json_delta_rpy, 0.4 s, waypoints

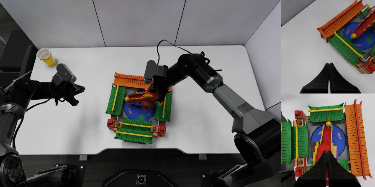R 313 -32 219, 4 50 -87, 98 -17 -6, 0. L 321 247 204, 41 -49 -77, -77 -64 0, 0. Camera 2 -5 852, 42 2 -91, 1 -100 -2

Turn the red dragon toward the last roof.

{"right": {"position": {"x": -0.3, "y": -1.9, "z": -4.2}, "rotation": {"roll": 0.0, "pitch": 1.2, "yaw": 2.9}}, "left": {"position": {"x": -0.2, "y": 0.0, "z": 0.0}}}
